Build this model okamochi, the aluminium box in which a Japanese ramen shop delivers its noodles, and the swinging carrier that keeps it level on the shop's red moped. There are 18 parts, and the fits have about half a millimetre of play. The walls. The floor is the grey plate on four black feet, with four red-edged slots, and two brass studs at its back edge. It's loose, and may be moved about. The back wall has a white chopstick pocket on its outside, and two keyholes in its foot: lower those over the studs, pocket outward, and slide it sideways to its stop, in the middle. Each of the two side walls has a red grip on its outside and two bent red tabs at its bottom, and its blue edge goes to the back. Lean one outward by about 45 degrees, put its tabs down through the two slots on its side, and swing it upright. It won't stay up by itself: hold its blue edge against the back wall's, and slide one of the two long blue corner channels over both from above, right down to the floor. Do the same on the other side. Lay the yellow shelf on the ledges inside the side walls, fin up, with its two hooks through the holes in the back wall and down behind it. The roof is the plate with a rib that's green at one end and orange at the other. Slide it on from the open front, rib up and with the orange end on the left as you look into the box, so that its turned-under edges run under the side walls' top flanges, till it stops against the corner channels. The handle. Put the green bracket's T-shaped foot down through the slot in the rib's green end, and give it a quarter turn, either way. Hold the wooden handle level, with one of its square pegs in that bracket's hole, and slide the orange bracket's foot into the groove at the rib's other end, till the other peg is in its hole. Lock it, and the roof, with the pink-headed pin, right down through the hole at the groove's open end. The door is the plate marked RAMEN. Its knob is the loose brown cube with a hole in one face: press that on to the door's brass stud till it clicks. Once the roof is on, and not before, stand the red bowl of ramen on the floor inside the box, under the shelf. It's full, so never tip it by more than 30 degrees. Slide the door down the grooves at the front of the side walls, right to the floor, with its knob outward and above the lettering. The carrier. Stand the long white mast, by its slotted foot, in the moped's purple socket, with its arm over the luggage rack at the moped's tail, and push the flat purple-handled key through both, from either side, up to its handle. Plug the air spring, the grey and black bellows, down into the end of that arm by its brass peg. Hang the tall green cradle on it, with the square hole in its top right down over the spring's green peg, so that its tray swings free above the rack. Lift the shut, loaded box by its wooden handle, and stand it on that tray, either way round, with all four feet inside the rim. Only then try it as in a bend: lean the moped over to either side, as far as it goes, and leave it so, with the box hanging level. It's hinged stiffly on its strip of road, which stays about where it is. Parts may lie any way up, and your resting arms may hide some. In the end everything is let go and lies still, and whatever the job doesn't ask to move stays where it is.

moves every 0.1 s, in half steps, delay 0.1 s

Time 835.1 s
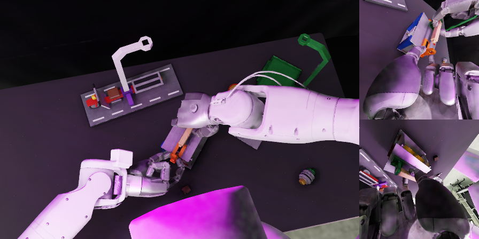C572 R507727317497600502585504448014e599639291 L497730299553530579584491447018e408686215

hold
hold
hold
L505500505
L509500513
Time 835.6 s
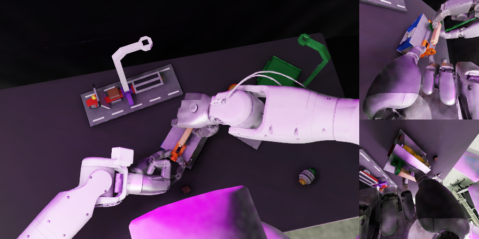C572 R507727317497600502585504448014e599639291 L497730300553530579584491447018e408686216

L510500515
L508500515498502499490e500486529
L504500509e496484524
hold
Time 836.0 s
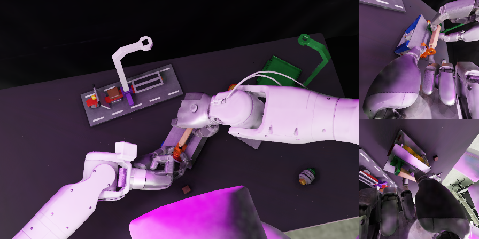C572 R507727317497600502585504448014e599639291 L499730302554531578583491446018e409685220

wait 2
L502500501
L503500503502498499490
L504500507
L506500510e499488518
